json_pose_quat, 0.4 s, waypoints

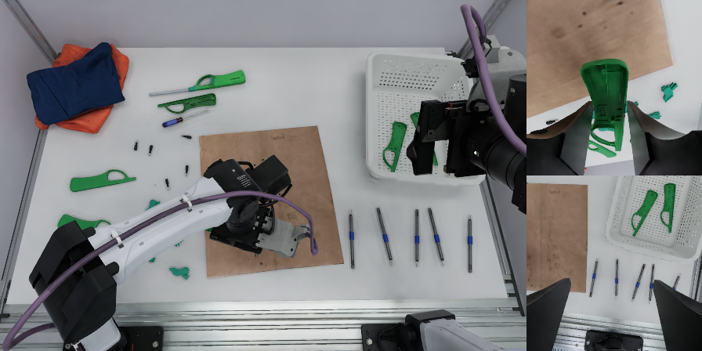R 276 -272 360, 71 7 -70, 10 -99 0, 90. L 221 76 92, -7 -4 -100, -94 35 5, 32. Camera 10 10 870, 39 -2 -92, -1 -100 1
{"right": {"position": [0.276, -0.272, 0.360], "rotation": [0.019, -0.920, -0.049, -0.388], "gripper": 0.090}, "left": {"position": [0.221, 0.076, 0.092], "rotation": [0.038, 0.572, -0.820, -0.003], "gripper": 0.032}}

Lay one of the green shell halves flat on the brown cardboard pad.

{"left": {"position": [0.248, -0.041, 0.062], "rotation": [0.040, 0.711, -0.702, 0.030], "gripper": 0.021}}
